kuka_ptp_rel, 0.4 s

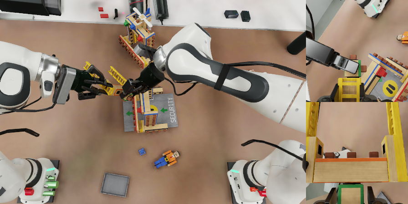R joints 63 2 -11 -110 53 125 -2, 282 70 409, -29 68 -67, 31 -60 -74, 49. L joints -39 -37 -1 -145 -59 132 135, 290 140 452, 1 -81 -59, -61 46 -64, 31. Camera -12 -4 1117, 35 -4 -93, 0 -100 4

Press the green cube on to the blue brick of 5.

R: PTP_REL {A1 -0.08, A2 0.07, A3 0.05, A4 0.07, A5 0.09, A6 -0.21, A7 -0.11}
R: GRIP(0.3)
L: GRIP(0.2)
